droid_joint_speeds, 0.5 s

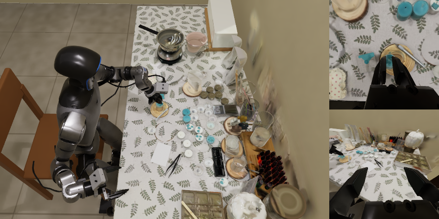R joints 12 -16 -73 -41 24 47 81, 164 -271 195, 89 38 -26, 40 -92 0, 82. L joints -31 42 -4 -11 -103 75 73, 290 176 44, 49 1 -87, -4 -100 -3, 13. Camera 315 -579 1101, 0 55 -83, 100 1 0

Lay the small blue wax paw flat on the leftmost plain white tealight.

[0.00, 0.00, 0.00, 0.00, 0.00, 0.00, 0.00, 0.00, 0.00, 0.00, -0.01, 0.00, -0.01, 0.00, 0.01, 0.84]
